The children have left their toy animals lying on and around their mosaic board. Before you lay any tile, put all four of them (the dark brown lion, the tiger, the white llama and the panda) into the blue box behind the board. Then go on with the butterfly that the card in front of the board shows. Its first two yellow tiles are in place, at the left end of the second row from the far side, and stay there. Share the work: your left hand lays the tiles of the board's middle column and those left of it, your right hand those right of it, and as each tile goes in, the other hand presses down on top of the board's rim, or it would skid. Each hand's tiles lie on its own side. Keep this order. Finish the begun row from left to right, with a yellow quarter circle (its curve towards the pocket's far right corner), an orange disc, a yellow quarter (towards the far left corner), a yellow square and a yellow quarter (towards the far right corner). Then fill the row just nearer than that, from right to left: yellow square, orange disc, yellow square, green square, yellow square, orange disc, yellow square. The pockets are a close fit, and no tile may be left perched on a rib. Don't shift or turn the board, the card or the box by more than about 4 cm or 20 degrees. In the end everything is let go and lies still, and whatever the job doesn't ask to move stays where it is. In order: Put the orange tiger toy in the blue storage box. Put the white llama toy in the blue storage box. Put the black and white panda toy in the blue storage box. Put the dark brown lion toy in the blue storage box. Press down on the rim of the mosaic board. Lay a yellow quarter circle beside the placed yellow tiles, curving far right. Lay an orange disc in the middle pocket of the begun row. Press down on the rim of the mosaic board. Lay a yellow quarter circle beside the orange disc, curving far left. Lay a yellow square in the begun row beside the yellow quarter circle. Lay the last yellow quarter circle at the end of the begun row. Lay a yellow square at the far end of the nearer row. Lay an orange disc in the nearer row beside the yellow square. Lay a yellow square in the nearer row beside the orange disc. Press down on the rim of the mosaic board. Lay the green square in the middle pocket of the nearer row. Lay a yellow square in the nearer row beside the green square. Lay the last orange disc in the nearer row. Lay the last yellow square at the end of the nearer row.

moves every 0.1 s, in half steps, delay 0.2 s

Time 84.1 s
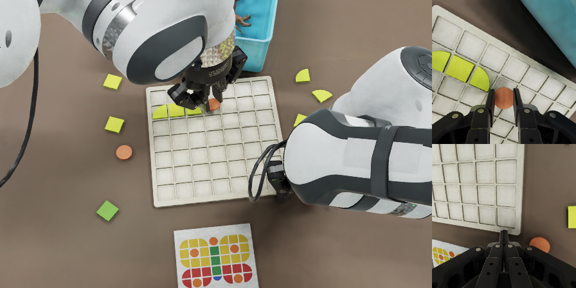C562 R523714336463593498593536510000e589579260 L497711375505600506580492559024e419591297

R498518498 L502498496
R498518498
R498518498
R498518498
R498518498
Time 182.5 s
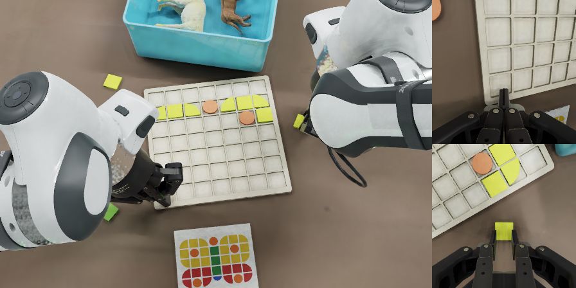C562 R536715368483598507538500593024e595585280 L480715333536593505593464510000e409578260

R500494502 L503518488
R498484502 L503518488
R498472502498504500490 L503518488
R486462499494514500490 L503518488
R474452498492526501490 L503518488
R451448494486544499490 L503518488
R433446491480558498490 L503518488
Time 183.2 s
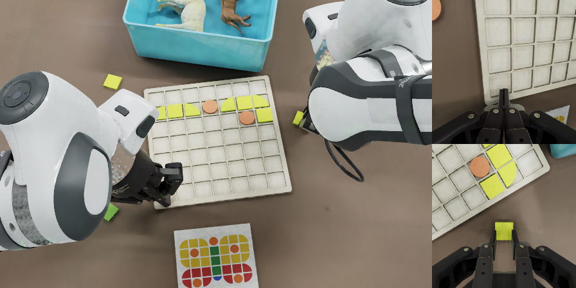C562 R536714369484598506541501591024e595585279 L480715333536593505593464510000e409578260

R413452489473578494490 L503518488
R399462494469592492490 L503518488
R392482500467598491490 L503518488
R388500507467598489490 L503518488
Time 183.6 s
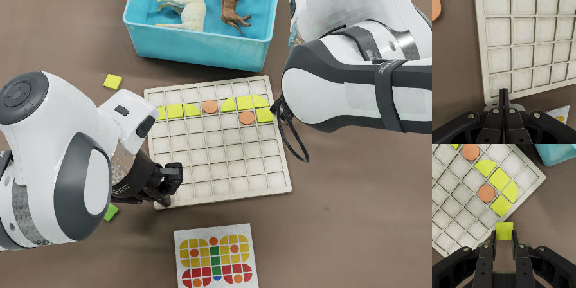C562 R524705366488599499572510568024e591586280 L480715333536593505593464510000e409578260

R403520512471584490490 L503518488
R415532517475572490490 L503518488
R437538517481552493490 L503518488
R455536518488538495490 L503518488
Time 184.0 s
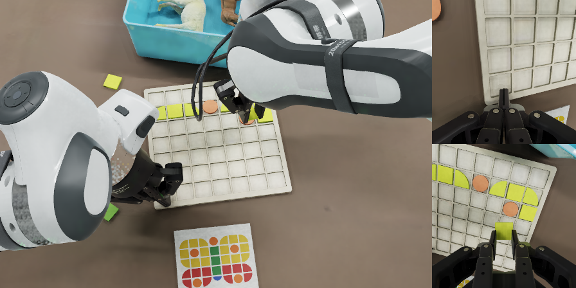C562 R509704365492599490596511526024e585591286 L480715333536593505593464510000e409578260

R473530514492520499490 L503518488
R485524511496510500490 L503518488
R493514509 L503518488
R495508508 L503518488
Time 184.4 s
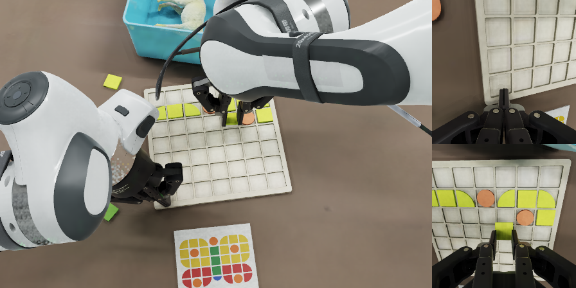C562 R504710366492599486599509511024e581596291 L480715333536593505593464510000e409578260

R495502508 L503518488
R492500507 L503518488
R492500507 L503518488
R492500507 L503518488
R492502507 L503518488
R494502504 L503518488
R496504502 L503518488
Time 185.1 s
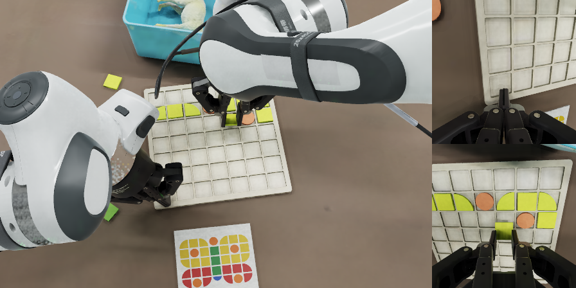C562 R504710366492599486599509510024e581597293 L480715333536593505593464510000e409578260

R498502502 L503518488
L503518488
L503518488
L503518488
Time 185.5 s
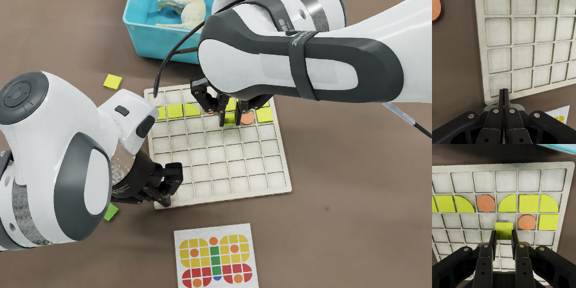C562 R504711367492599486599509510024e580597293 L480715333536593505593464510000e409578260

L503518488
L503518488
R500502500 L503518488
R500504500 L503518488
R500508500 L503518488
R500512502 L503518488
R500518502 L503518488
R498520502 L503518488
R498520502 L503518488
R500518500 L503518488
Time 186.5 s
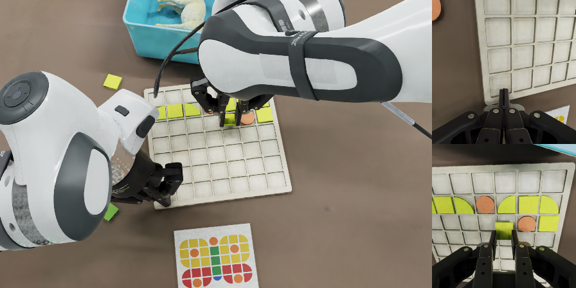C562 R504712367492599485599510509024e580598293 L480715333536593505593464510000e409578260

R500512502 L503518488
R500512502 L503518488
R500512502 L503518488
R500512502 L503518488
R500512502 L503518488
R500512502 L503518488
R500512500 L503518488
R502512500 L503518488
R502512500 L503518488
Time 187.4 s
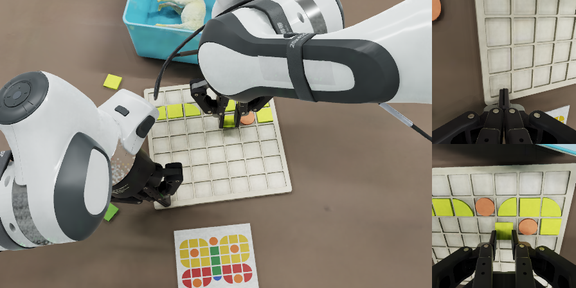C562 R504713367492599485599510510024e580598294 L480715333536593505593464510000e409578260

R502512498 L503518488
R502512498 L503518488
R502512498 L503518488
R502512498 L503518488
R502510498 L503518488
R502510498 L503518488
R508510501 L503518488
R514510505 L503518488
R521510508 L503518488
R527510512 L503518488
R527510510 L503518488
R525508506 L503518488
R516504505 L503518486
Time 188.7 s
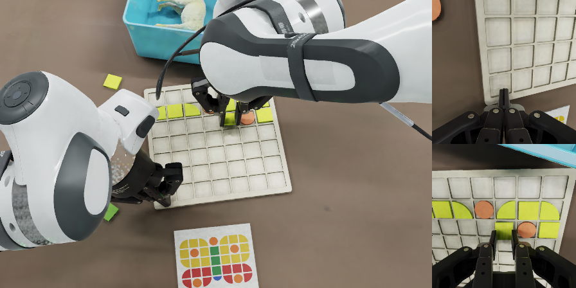C562 R505714369491599486599510511024e580598294 L480714333536593505593464510000e409578260

R515502509 L503518486
R511500513 L503518486
R509498517 L503518486
R509498517 L503518486
R509498517 L503518486
R505500510 L503518486
R502502502 L503518486
L503518486
L503518486
L503518486
L503518486
L503518486
L503518486
L503518486
L503518486
L503518486
L503518486
L503518486
L503518486
L503518486
R502500502498502498514 L503518486
R502500502498502498508 L503518486
R502500502498502498508 L503518486
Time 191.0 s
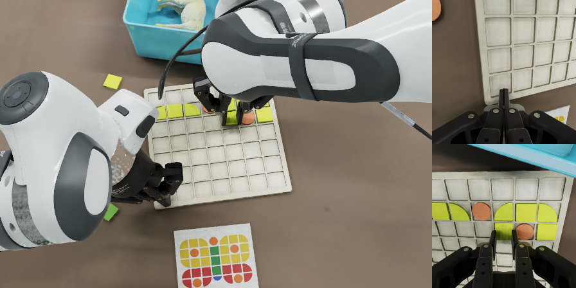C562 R505714369491599486599510511024e580599294 L480714333536593505593464510000e409578260

R500498500 L503518486
R500492500 L503516488
R498488498 L503516488
R498478496 L503512488
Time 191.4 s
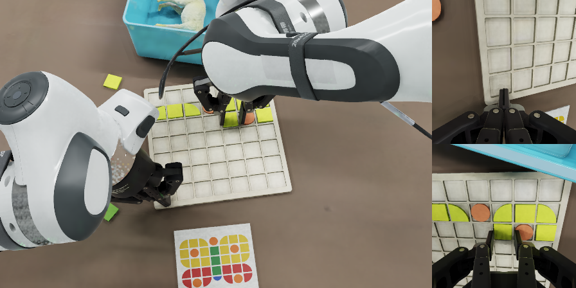C562 R505714369492599486599510511031e580599295 L480714333536593505593464510000e409578260

R498468496 L503508490
R503456486498502502500 L501500492
R508444475500502504500 L502494494
R522436450503502512500 L500482494500500500500
R536428423504500520500 L496470496500502500500
R557434387508500527500 L484462495508512505500
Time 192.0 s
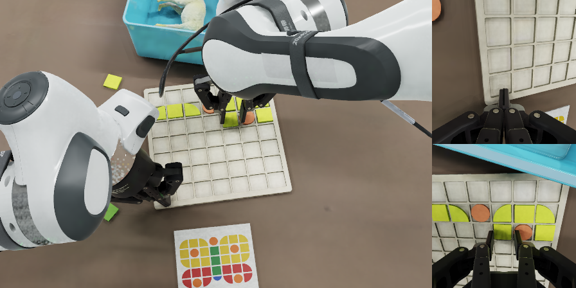C562 R505713369491599487599510510031e581598293 L480714333536593505593464510000e409578260

R579444359512500531500 L471452494515520509500
R593464350514502529469 L449448490525536514500
R599482350516502525469 L429448483534548519500
R590498371516504519470 L408460479540562527500
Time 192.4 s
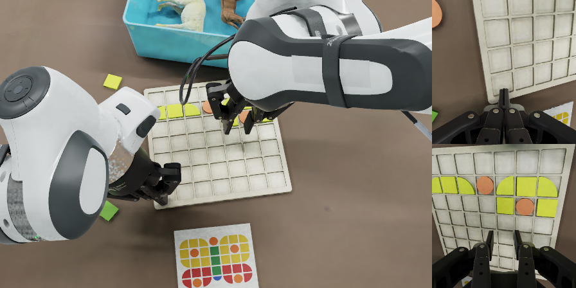C562 R509708357473595487595528511031e587588281 L478713333533594505594467499000e407578256

R576506396515504513485 L396472476545570533500
R557512427513504507500 L400484478541566531540
R539514455510502503500 L408492481538560529540
R524512474506502502500 L433496489530544522540
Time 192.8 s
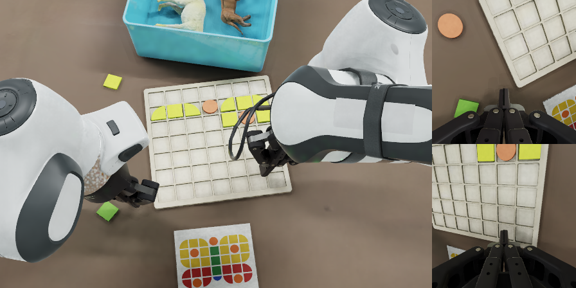C562 R519710342464593492592537512000e589581267 L466711330522597512591484463002e403578246

R513510483 L454498496525532516540
R507506487 L476496500519518509528
R503506490 L490494503514510505517
R503508490 L496488504510506501505
